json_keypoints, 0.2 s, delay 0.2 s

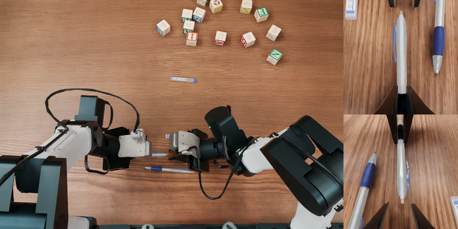R 211 43 13, -1 83 -56, 100 -1 -4, 21. L 212 143 16, -1 -56 -83, -100 -1 2, 10. Camera 30 54 898, 32 -1 -95, -1 -100 0
{"right": {"points": [212.1, -56.9, 80.2, 189.8, 43.0, 14.3, 231.2, 42.4, 12.4]}, "left": {"points": [213.8, 210.5, 115.0, 197.0, 142.6, 16.2, 227.4, 142.9, 15.5]}}

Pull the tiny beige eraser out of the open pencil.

{"right": {"points": [215.5, -51.5, 82.1, 194.7, 48.3, 15.4, 236.8, 47.5, 14.4]}, "left": {"points": [213.6, 210.6, 114.8, 198.2, 142.6, 16.1, 226.0, 142.9, 15.5]}}
